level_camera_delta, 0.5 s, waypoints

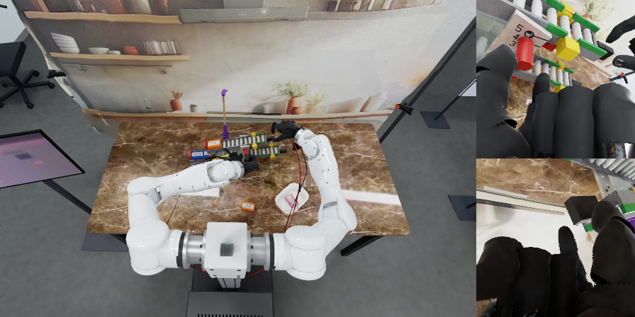R 182 1015 757, -80 60 -4, 5 1 -100, 31, tips 5 -120 209, 14 -164 193, -24 -127 100, -12 -128 91, 9 -120 81. L 47 1061 673, -14 40 91, 97 26 3, 33, tips -27 122 204, -15 159 196, -28 125 101, -16 123 93, 2 118 87. Camera 1264, 0 85 53, 100 0 0

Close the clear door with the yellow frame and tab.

R509494501500500499503t500500500i500500500 L500500489499500500503t500500500i500500500r500500500l500500500
